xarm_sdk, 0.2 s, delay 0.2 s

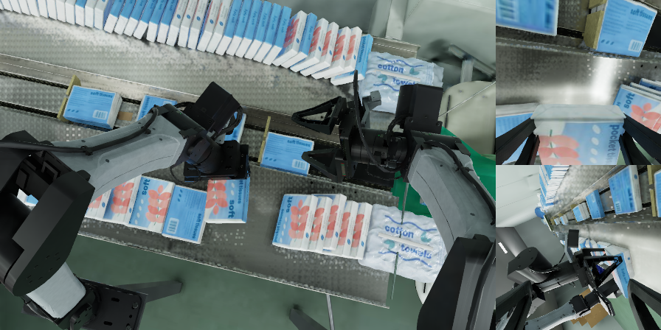R 363 -69 260, 7 92 -39, -34 -35 -88, 97. L 299 59 143, 2 -33 -94, 17 -93 33, 78. Camera 119 -24 901, 26 6 -96, 23 -97 0
right.set_servo_cartesian([362.5, -69.2, 260.4, -114.1, 16.5, -11.8])
right.set_gripper_position(843)
left.set_servo_cartesian([299.0, 59.3, 142.5, 161.0, 1.9, 9.8])
left.set_gripper_position(671)

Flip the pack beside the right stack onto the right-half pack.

right.set_servo_cartesian([361.8, -67.2, 259.9, -113.2, 17.0, -11.8])
right.set_gripper_position(850)
left.set_servo_cartesian([329.2, 49.3, 190.1, 131.7, 10.5, 14.7])
left.set_gripper_position(610)
